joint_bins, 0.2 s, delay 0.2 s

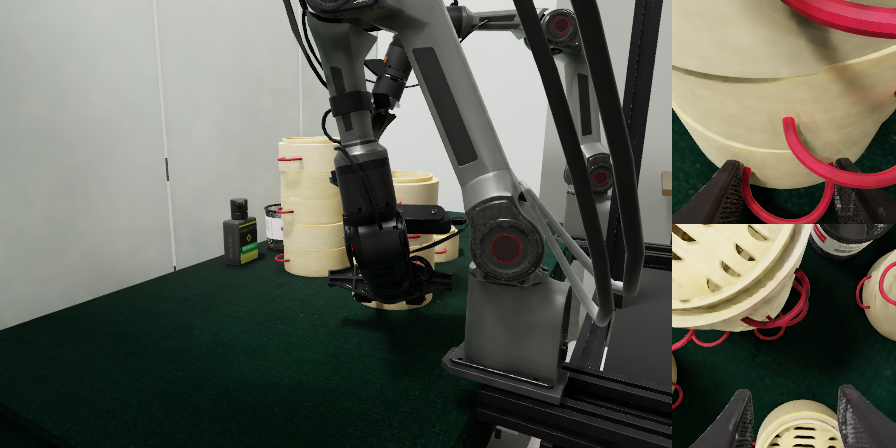R joints 32 103 -96 0 68 -5, 368 -78 242, 29 20 -94, 59 -81 1, 41. L joints 9 118 -10 69 -61 13, 197 156 32, 33 -76 -56, -91 -41 1, 43. Camera -106 773 289, 53 -82 -22, -84 -54 0

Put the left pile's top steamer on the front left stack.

117 132 125 129 126 126 108 128 128 128 128 128 128 0
